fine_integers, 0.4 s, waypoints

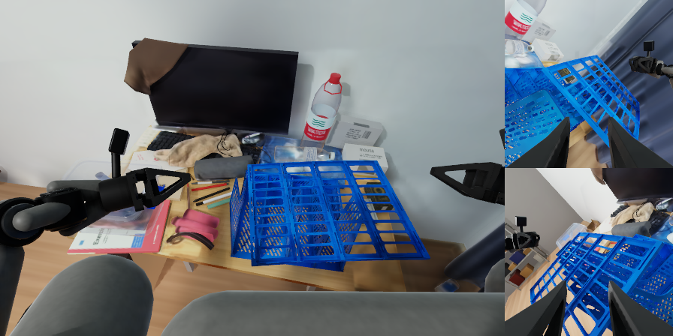R 401 -307 354, 46 88 -12, 64 -42 -65, 35. L 383 193 353, 44 -89 -12, -64 -40 65, 32. Base. Camera 64 58 708, 70 0 -72, 1 -100 0
40101,-30662,35413,-17580,-3368,-9894,3489,38260,19349,35275,17503,-3542,9679,3159,0,0,0

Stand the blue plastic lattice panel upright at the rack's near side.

40583,-30843,31998,-16972,-1017,-6212,3486,35178,14672,31965,17020,-2255,5007,3210,4,-1,1
